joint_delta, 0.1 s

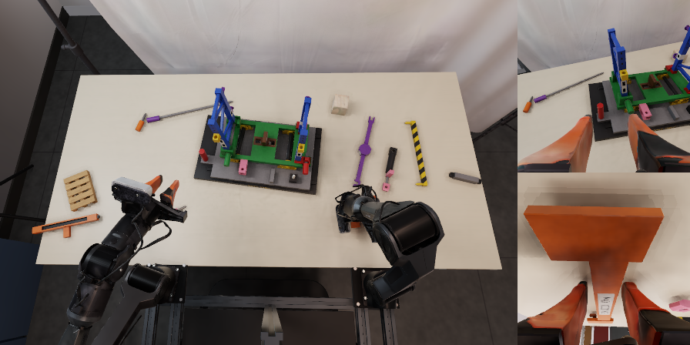R joints 27 104 -29 -49 43 -26, 199 -338 16, 5 -58 -81, 100 9 0, 35. L joints -10 36 -36 0 36 0, 214 234 296, 84 -26 -48, -30 -95 -1, 30. Camera 2 -3 980, 33 3 -94, 2 -100 -3

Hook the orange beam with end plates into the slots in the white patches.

R500503501498494503465 L500500500500500500501
